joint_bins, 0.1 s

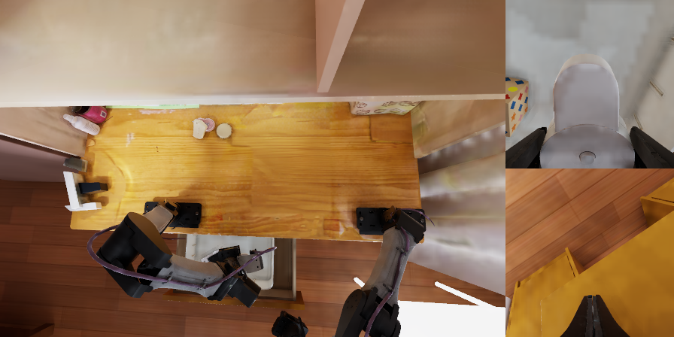R joints 143 150 106 -47 19 -8, -336 -27 89, 21 25 -95, 46 83 31, 0. L joints -126 105 48 -35 1 -49, -155 141 157, 1 5 -100, -97 -22 -3, 55. Camera 6 -8 1037, 18 11 -98, 3 -99 -10

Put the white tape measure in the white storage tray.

128 128 128 128 128 128 0 128 138 125 141 128 128 39
